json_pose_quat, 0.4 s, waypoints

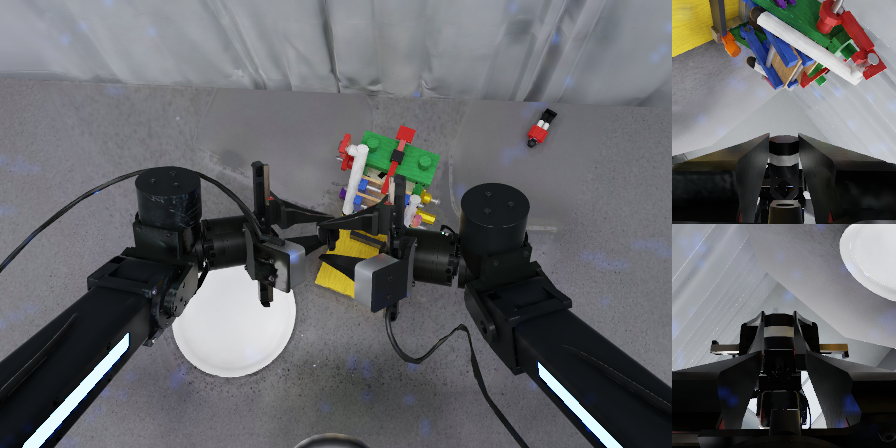R 389 4 226, 23 94 -26, -78 2 -63, 39. L 413 11 203, 22 -92 -33, 77 -4 63, 24. Camera 235 0 768, 31 -1 -95, -2 -100 0
{"right": {"position": [0.389, 0.004, 0.226], "rotation": [0.581, -0.674, 0.417, 0.186], "gripper": 0.039}, "left": {"position": [0.413, 0.011, 0.203], "rotation": [0.554, 0.700, 0.417, -0.170], "gripper": 0.024}}

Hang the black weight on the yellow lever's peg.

{"right": {"position": [0.393, 0.004, 0.226], "rotation": [0.583, -0.673, 0.419, 0.177], "gripper": 0.040}, "left": {"gripper": 0.000}}
